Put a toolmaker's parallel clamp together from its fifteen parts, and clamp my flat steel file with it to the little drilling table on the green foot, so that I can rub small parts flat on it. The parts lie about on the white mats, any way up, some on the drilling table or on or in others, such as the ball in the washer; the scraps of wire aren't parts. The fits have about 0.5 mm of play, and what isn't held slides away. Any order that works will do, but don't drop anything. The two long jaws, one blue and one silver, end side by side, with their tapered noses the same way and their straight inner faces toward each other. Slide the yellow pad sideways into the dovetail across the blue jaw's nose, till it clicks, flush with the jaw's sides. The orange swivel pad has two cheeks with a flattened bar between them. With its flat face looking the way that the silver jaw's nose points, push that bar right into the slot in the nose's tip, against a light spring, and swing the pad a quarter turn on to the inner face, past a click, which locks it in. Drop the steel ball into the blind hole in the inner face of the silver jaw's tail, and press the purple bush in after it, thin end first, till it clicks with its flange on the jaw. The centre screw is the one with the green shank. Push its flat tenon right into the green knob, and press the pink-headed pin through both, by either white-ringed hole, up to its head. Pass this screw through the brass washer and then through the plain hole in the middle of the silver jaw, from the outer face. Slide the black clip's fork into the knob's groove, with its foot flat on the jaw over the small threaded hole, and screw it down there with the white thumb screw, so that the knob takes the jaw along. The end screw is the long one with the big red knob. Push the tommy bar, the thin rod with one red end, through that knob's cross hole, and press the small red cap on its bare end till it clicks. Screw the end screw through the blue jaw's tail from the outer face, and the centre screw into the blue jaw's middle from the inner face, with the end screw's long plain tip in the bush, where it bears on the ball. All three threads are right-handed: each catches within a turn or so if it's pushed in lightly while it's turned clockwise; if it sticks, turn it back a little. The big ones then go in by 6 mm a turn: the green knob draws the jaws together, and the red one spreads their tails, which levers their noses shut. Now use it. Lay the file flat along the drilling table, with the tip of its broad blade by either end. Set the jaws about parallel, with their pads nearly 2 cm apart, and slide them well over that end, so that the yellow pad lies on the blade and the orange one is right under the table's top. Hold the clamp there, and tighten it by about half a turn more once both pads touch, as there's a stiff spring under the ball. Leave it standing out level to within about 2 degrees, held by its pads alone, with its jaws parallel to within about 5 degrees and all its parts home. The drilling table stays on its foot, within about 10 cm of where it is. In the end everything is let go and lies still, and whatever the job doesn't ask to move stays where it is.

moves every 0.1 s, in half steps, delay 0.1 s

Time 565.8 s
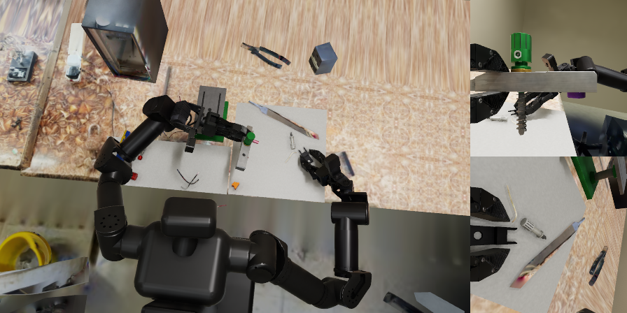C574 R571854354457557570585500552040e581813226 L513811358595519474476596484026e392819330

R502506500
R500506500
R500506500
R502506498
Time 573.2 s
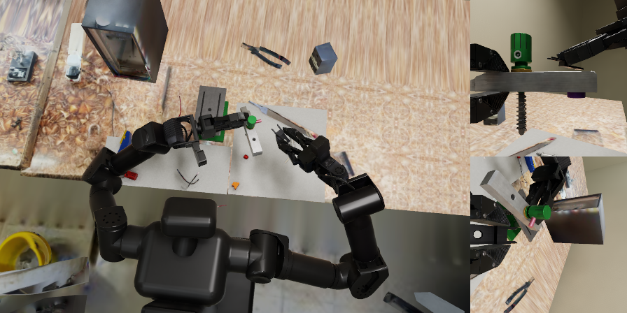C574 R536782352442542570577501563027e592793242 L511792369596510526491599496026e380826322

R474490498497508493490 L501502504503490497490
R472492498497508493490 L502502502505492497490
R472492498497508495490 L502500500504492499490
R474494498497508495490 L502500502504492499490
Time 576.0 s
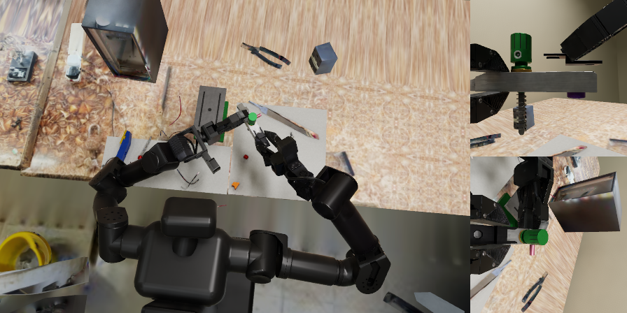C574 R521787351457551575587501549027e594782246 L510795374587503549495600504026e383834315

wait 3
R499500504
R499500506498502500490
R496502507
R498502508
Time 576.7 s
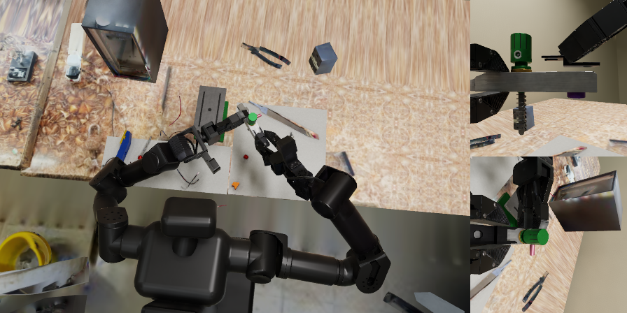C574 R521787352458551575587501548027e594781246 L511795374587503549495600504026e383834315

R501502506
R499500506498500502490
R496500507
R496502507
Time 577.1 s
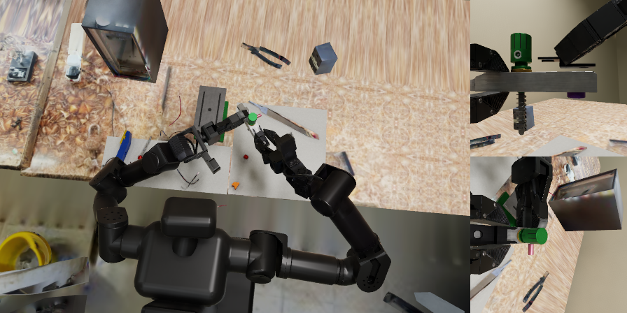C574 R520788353458551575588502548027e594780247 L511795374587503549495600504026e383834315

R496502507498500500490
R499502506
R498500508
R498498508
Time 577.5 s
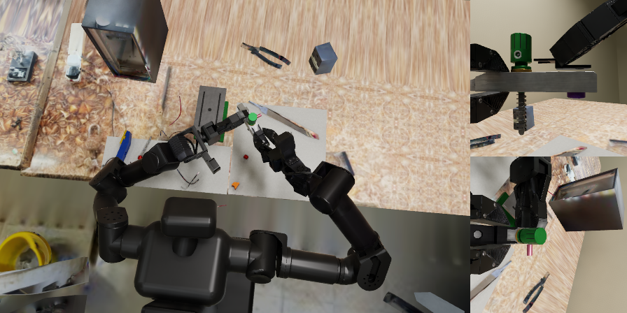C574 R520788354458552574588503548027e594778248 L511795374587503549495600504026e383834315

R496498507
R497500505
hold
hold
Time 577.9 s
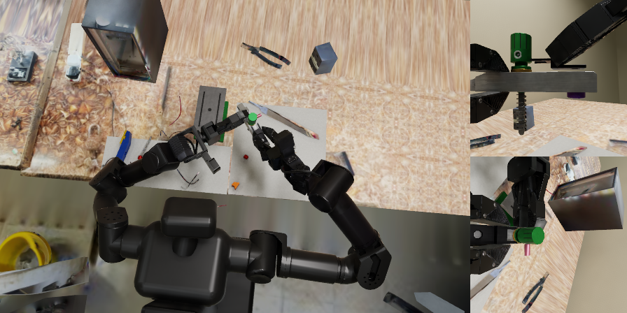C574 R519788355458552574588503548027e594777248 L511795374587503549495600504026e383834315

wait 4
R500498500498498500490
hold
R502500500
R500504500
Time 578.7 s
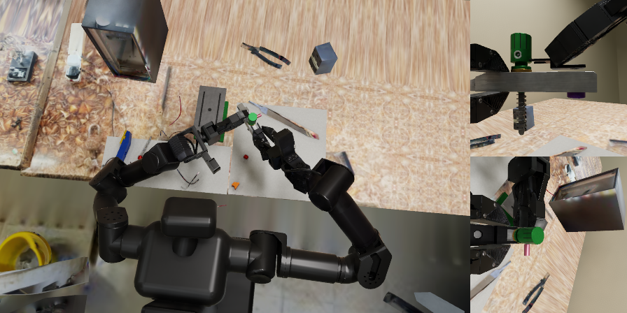C574 R519788355457553573587503549027e594776249 L511795374587503549495600504026e383834315

R500504500
R498506498
R498506498
R498506498
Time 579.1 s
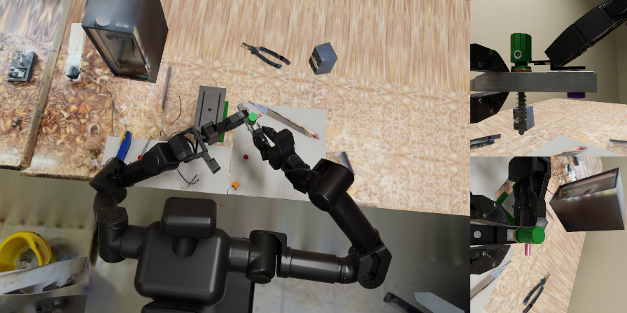C574 R519789356457553573587503549027e594776249 L511795374587503549495600504026e383834315

R498506500
R498506500
R498506498
R498506498
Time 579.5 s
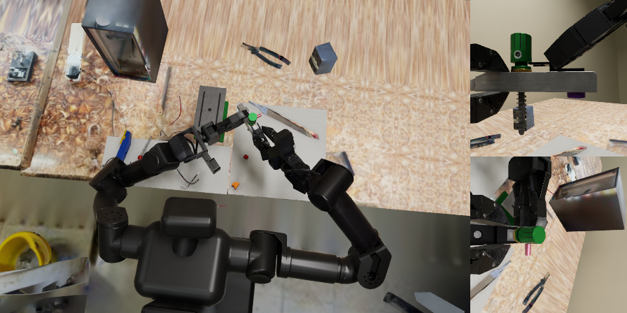C574 R519789356457553574587503549027e594776249 L511795374587503549495600504026e383834315

R498504498
R500500500
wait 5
R498498498500500502490
R498498500
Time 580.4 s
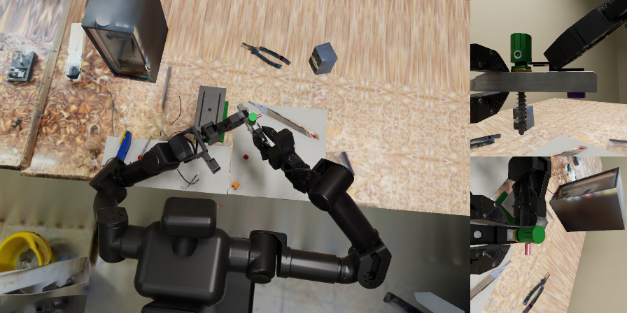C574 R519789356457553573587503549027e594776249 L511795374587503549495600504026e383834315

R497498505
R497498505
R497500505
R498500508
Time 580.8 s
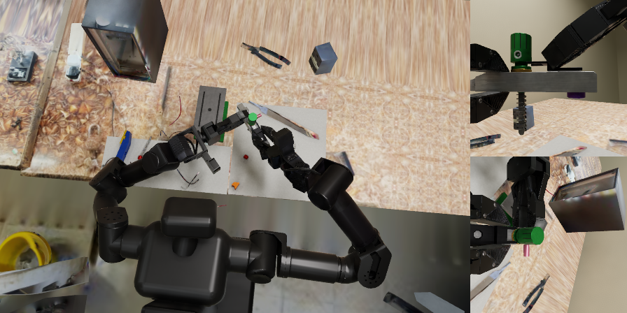C574 R518789356457553573587504549027e594776249 L511795374587503549495600504026e383834315

R499500506
R499500506
R498500508
R498500508
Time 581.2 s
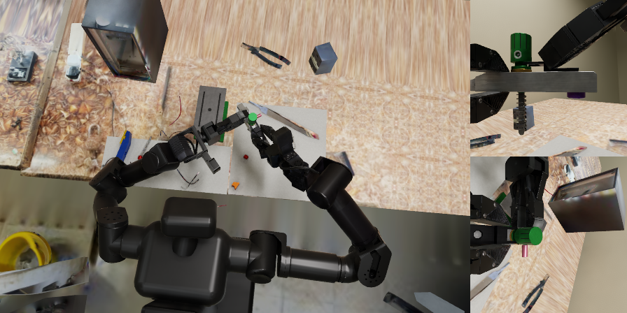C574 R518789357457553573587504549027e594775250 L511795374587503549495600504026e383834315

R498500508
R498500508
R499500506
R497500505
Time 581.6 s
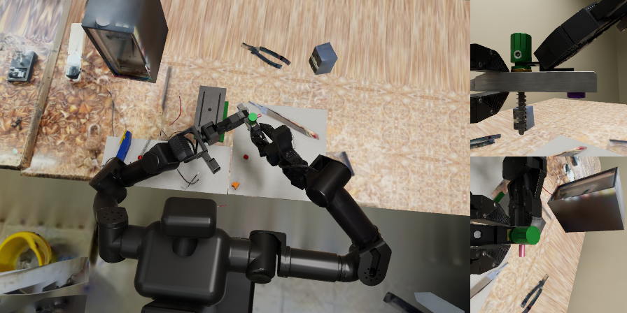C574 R517789359457553573587504549027e594773251 L511795374587503549495600504026e383834315

R496500507
R499500506
R498500508
R498500508
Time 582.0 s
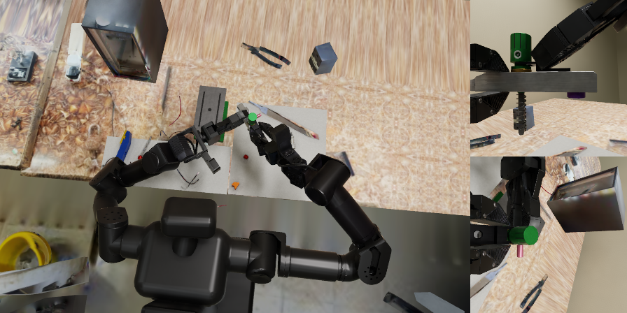C574 R517789360457553573587504549027e593772251 L511795374587503549495600504026e383834315

R499500506
R499500506
R496500507
R498500508
